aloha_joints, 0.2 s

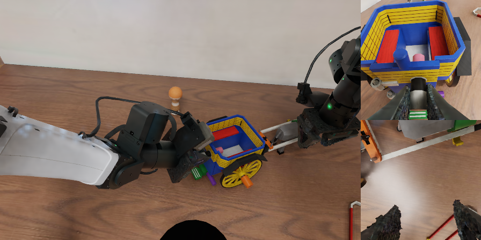R joints -7 109 91 -70 -2 -23, 363 -294 134, 4 2 -100, 26 -97 -1, 54. L joints -32 94 37 24 23 20, 313 -30 111, 43 -75 -50, -89 -45 -9, 15. Camera -25 2 567, 70 4 -71, 9 -100 3
[-0.554, 1.648, 0.654, 0.421, 0.409, 0.342, 0.16, -0.125, 1.908, 1.588, -1.219, -0.033, -0.397, 0.59]

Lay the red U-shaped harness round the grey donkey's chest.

[-0.554, 1.648, 0.654, 0.421, 0.409, 0.342, 0.10, -0.320, 1.681, 1.306, -1.110, -0.060, -0.434, 0.68]
